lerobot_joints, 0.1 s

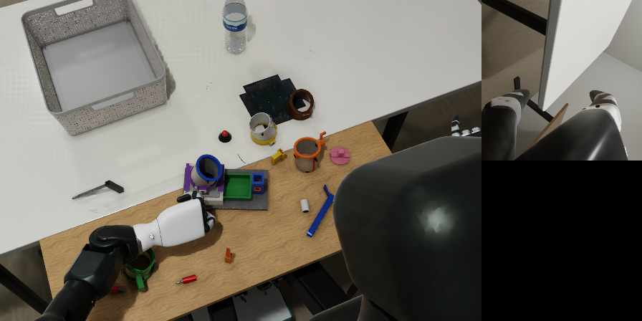R joints 8 -32 -17 -16 -100 4 12, 380 -517 117, 78 -42 -46, 57 19 80, 62, tips -19 32 218, -12 107 212, -21 60 145, -42 70 137, -64 81 133. L joints -51 47 -70 15 101 -8 54, 429 100 68, 34 -51 -79, -38 -84 39, 12, tips 25 101 183, 18 135 181, 26 99 132, 45 106 120, 66 117 112. Camera -4 184 1107, 44 -18 -88, -38 -93 0
{"right_j1.pos": 8.0, "right_j2.pos": -31.9, "right_j3.pos": -17.0, "right_j4.pos": -16.3, "right_j5.pos": -100.2, "right_j6.pos": 4.2, "right_j7.pos": 12.1, "right_grip.pos": 60, "right_thumb_x.pos": -18.8, "right_thumb_y.pos": 31.9, "right_thumb_z.pos": 218.1, "right_index_x.pos": -12.3, "right_index_y.pos": 106.8, "right_index_z.pos": 212.4, "right_middle_x.pos": -21.0, "right_middle_y.pos": 59.8, "right_middle_z.pos": 145.1, "right_ring_x.pos": -41.8, "right_ring_y.pos": 69.9, "right_ring_z.pos": 136.5, "right_little_x.pos": -63.9, "right_little_y.pos": 80.8, "right_little_z.pos": 133.4, "left_j1.pos": -51.1, "left_j2.pos": 46.9, "left_j3.pos": -70.2, "left_j4.pos": 15.5, "left_j5.pos": 100.8, "left_j6.pos": -8.2, "left_j7.pos": 53.8, "left_grip.pos": 11, "left_thumb_x.pos": 24.5, "left_thumb_y.pos": 100.9, "left_thumb_z.pos": 182.7, "left_index_x.pos": 17.8, "left_index_y.pos": 135.4, "left_index_z.pos": 180.7, "left_middle_x.pos": 26.1, "left_middle_y.pos": 98.6, "left_middle_z.pos": 132.1, "left_ring_x.pos": 45.3, "left_ring_y.pos": 106.1, "left_ring_z.pos": 119.6, "left_little_x.pos": 66.2, "left_little_y.pos": 116.6, "left_little_z.pos": 111.9}

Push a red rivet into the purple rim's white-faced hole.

{"right_j1.pos": 8.0, "right_j2.pos": -31.9, "right_j3.pos": -17.0, "right_j4.pos": -16.3, "right_j5.pos": -100.2, "right_j6.pos": 4.2, "right_j7.pos": 12.1, "right_grip.pos": 67, "right_thumb_x.pos": -18.9, "right_thumb_y.pos": 32.5, "right_thumb_z.pos": 218.1, "right_index_x.pos": -12.4, "right_index_y.pos": 106.6, "right_index_z.pos": 212.4, "right_middle_x.pos": -21.0, "right_middle_y.pos": 59.8, "right_middle_z.pos": 145.1, "right_ring_x.pos": -41.8, "right_ring_y.pos": 69.9, "right_ring_z.pos": 136.5, "right_little_x.pos": -63.9, "right_little_y.pos": 80.8, "right_little_z.pos": 133.4, "left_j1.pos": -51.6, "left_j2.pos": 47.1, "left_j3.pos": -70.3, "left_j4.pos": 16.0, "left_j5.pos": 100.8, "left_j6.pos": -8.2, "left_j7.pos": 54.4, "left_grip.pos": 0, "left_thumb_x.pos": 24.5, "left_thumb_y.pos": 100.8, "left_thumb_z.pos": 182.7, "left_index_x.pos": 17.8, "left_index_y.pos": 135.4, "left_index_z.pos": 180.7, "left_middle_x.pos": 26.1, "left_middle_y.pos": 98.6, "left_middle_z.pos": 132.1, "left_ring_x.pos": 45.3, "left_ring_y.pos": 106.1, "left_ring_z.pos": 119.6, "left_little_x.pos": 66.2, "left_little_y.pos": 116.6, "left_little_z.pos": 111.9}
